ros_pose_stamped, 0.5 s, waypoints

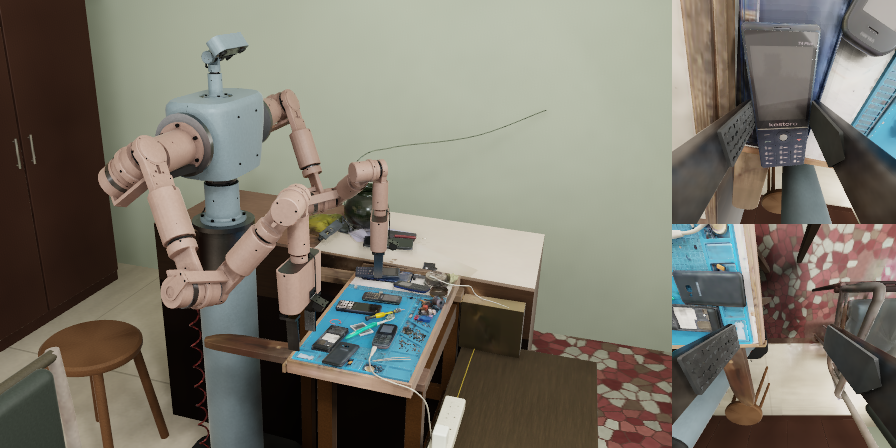R 428 -415 117, 2 1 -100, -2 -100 -1, 82. L 425 193 23, 0 0 -100, 25 -97 0, 52. Camera 948 -1612 858, -32 88 -34, 94 35 0
right_pose: {position: {x: 0.4276, y: -0.4147, z: 0.1175}, orientation: {x: -1.000, y: 0.008, z: -0.008, w: 0.005}}
right_gripper: {position: 0.0820}
left_pose: {position: {x: 0.4253, y: 0.1927, z: 0.0229}, orientation: {x: -0.992, y: -0.126, z: 0.000, w: 0.001}}
left_gripper: {position: 0.0520}

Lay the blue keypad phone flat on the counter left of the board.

right_pose: {position: {x: 0.4274, y: -0.4147, z: 0.1175}, orientation: {x: -1.000, y: 0.008, z: -0.007, w: 0.005}}
left_pose: {position: {x: 0.4269, y: 0.1955, z: 0.0525}, orientation: {x: -0.992, y: -0.128, z: 0.000, w: 0.000}}
left_gripper: {position: 0.0455}
